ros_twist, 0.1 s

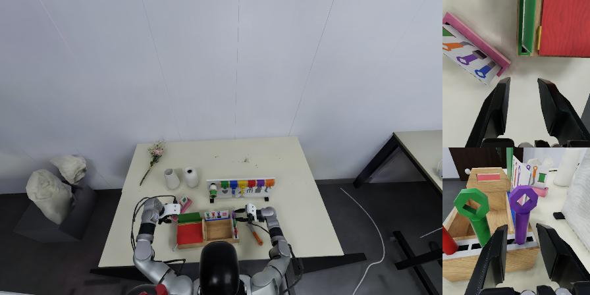R 328 -74 93, 9 97 -20, 100 -9 1, 30. L 319 249 115, 3 -23 -97, -100 -7 -1, 30. Camera -54 -19 1076, 65 0 -76, -4 -100 -3

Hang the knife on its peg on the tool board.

right_twist: {linear: {x: -0.003, y: -0.090, z: 0.013}, angular: {x: -0.01, y: -0.01, z: 0.03}}
right_gripper: {position: 0.030}
left_twist: {linear: {x: 0.000, y: 0.000, z: 0.000}, angular: {x: 0.00, y: 0.00, z: 0.00}}
left_gripper: {position: 0.030}
